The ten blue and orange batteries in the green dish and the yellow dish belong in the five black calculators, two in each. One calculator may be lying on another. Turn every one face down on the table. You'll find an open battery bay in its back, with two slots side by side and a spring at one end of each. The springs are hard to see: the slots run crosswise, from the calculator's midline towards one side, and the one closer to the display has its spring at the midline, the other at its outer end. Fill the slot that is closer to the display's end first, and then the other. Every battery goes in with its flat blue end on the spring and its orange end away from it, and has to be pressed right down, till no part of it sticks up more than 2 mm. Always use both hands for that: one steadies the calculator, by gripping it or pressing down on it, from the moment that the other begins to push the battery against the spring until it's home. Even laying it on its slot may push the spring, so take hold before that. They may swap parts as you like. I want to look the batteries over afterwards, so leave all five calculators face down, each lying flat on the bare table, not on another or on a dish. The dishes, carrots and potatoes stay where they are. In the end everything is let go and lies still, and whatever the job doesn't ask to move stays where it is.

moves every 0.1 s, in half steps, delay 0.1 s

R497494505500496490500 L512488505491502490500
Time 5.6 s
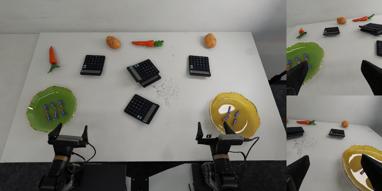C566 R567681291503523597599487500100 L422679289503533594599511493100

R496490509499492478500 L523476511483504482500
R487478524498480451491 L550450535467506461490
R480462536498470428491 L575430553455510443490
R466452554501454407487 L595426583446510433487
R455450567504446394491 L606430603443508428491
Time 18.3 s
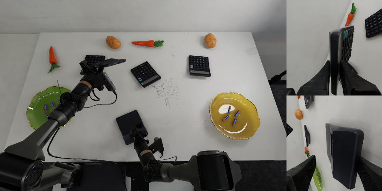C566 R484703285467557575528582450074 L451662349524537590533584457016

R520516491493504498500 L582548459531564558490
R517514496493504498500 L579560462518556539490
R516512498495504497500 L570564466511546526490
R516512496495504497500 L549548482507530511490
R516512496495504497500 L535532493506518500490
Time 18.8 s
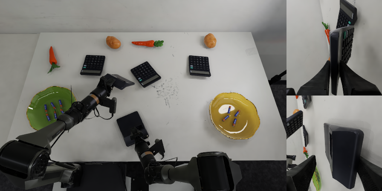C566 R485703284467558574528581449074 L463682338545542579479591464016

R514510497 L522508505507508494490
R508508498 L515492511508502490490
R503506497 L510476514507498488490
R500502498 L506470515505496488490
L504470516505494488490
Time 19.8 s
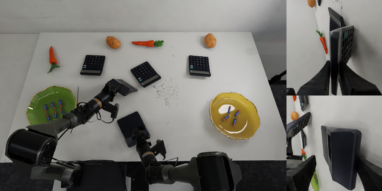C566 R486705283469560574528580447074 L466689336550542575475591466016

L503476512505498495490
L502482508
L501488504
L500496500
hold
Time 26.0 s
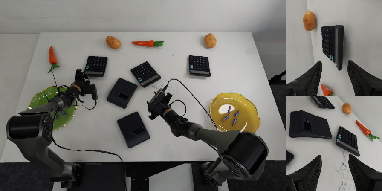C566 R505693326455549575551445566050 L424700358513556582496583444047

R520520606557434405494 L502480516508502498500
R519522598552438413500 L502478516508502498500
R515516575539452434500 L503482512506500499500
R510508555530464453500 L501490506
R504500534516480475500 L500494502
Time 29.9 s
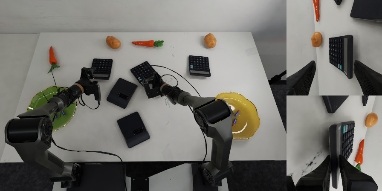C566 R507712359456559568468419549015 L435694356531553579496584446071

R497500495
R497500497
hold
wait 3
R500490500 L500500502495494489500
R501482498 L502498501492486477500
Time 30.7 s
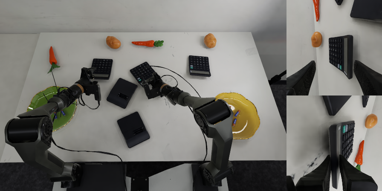C566 R507712358455559567467419549015 L435694356531553579496584446071

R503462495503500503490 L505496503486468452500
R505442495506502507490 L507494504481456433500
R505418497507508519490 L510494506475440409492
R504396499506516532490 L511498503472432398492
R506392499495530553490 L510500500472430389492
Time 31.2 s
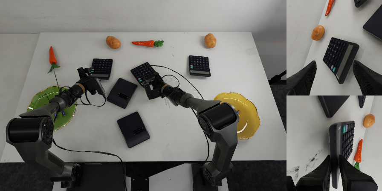C566 R508706355455559567471419551015 L436692358529550582543569442066

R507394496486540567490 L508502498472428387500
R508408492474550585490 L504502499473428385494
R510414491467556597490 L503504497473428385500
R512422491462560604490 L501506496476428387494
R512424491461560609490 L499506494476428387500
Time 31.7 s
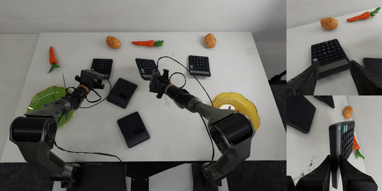C566 R508692351453550572527430566015 L435691360522546586597502474056

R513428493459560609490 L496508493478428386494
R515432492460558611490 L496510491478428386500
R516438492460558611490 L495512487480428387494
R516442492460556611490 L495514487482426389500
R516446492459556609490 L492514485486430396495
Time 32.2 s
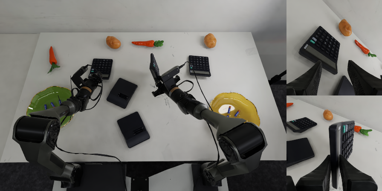C566 R511684346455544578585494553015 L432693359512546588568432527047

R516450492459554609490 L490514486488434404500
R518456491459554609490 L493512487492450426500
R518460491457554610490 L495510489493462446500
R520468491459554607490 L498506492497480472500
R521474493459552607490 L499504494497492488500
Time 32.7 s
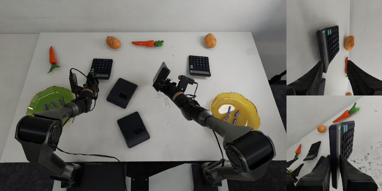C566 R514680342459542581575565505015 L429697356503548588506412548043

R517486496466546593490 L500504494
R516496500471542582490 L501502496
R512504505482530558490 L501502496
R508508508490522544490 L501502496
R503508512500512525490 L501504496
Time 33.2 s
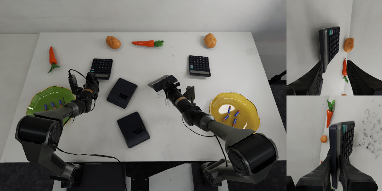C566 R519682339462543582526590465015 L429697356503548587501412548043

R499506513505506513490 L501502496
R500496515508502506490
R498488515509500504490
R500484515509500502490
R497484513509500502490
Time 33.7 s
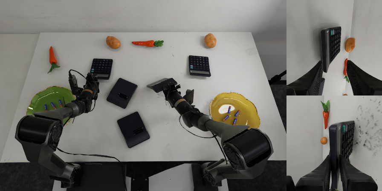C566 R519686339462542582519591462015 L429698355503549587502413549043

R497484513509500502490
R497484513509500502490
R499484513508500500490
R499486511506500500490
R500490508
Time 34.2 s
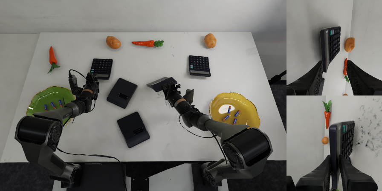C566 R519685340462540583518591464015 L429697355503549587502413549043

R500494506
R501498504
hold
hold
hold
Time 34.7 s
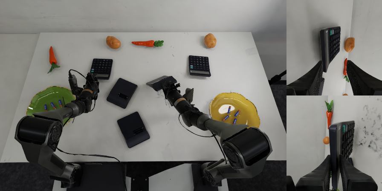C566 R519684341462539584518592465015 L429697355503549587502413549043

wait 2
R498504499 L499506504498500500500
R498510499 L500512508494500501500
R493520498502500501490 L500522516488500501500
R487528497 L501532527482500502500
R488524495500500502505 L499536535482500500500
R491518490 L497540538484498500500
R497508488491500498521 L496536540489498499500
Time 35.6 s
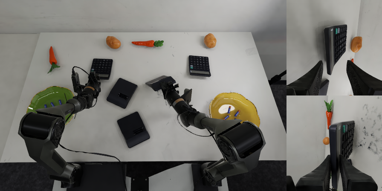C566 R517687342462537585518593467015 L430702358504557582505418557043

R499500486486500495521 L496532540494498500500
R503510479484500492530 L494528543
R506520474482498492518 L496526542
R509536469477498489522 L494520534
R510550467472500488514 L495514528
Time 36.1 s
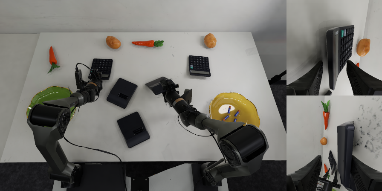C566 R518687340463543583520590462056 L431709365503561579505421561043

R509564463467498485513 L493506514501496498478
R510572465465500484507 L495502505501496498478
R510578467461500483507 L495500503501496498467
R510582467458500482500 L494500501501498498478
R516574457458500482500 L492502502501498498484
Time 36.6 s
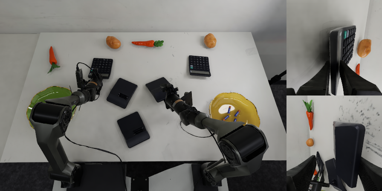C566 R519697337468559574527580447075 L431710366503561579505421561016

R519562446460500481500 L492502502500496498484
R521546445465500484500 L494502501500498500485
R518532448472498488500 L494502501
R509516463482498494500 L494502501
R503510472489498497500 L496502501
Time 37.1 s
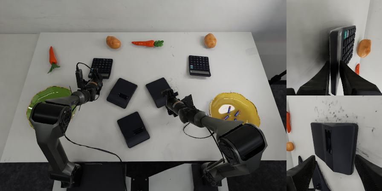C566 R523705331474575561534566433075 L431710366503561579504421561016

R502512475489498499500 L496502501
R502512477489500499500 L496502501
R502514475489500499500 L496502501
R502514477489498499500 L496502501
R503512479491500498500
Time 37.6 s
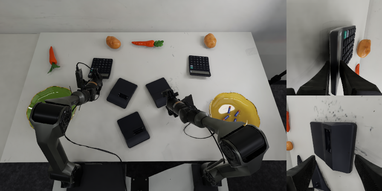C566 R523705330474576560534565433075 L430710366503560580505420560016

R502510483494500500500
R501508489
R501504496
hold
hold
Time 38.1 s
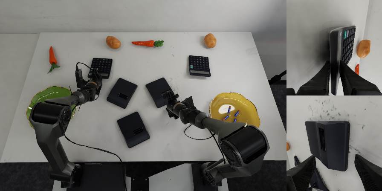C566 R523707328475578558534563430075 L430710366503560580505420560016

hold
hold
R501488498 L500494498
R504476493 L501484496502500500490
R512456491504494493500 L500464494504500501490
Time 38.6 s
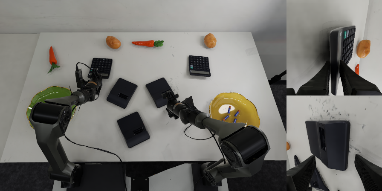C566 R523706327474577558535563431075 L430710366503560580505420560016

R520442491507488488500 L500444490508500500490
R547456515525460459495 L499418488514508513490
R568476541539438434495 L498400490520516524490
R581490558550420413492 L493386498526532547490
R583492566553412408495 L490384500529542565490
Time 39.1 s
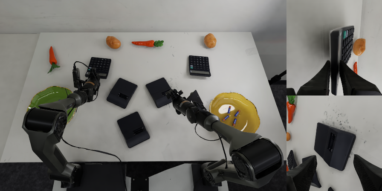C566 R530698329477575562562560450070 L429701363502559581513419558016

R583494568552412404493 L487394499530552587490
R579498567549412401495 L486404495530560602490
R576498565546416398492 L488414495530562610490
R577496567544418396495 L488414495530562612490
R578492571544420394493 L493416496533562613490
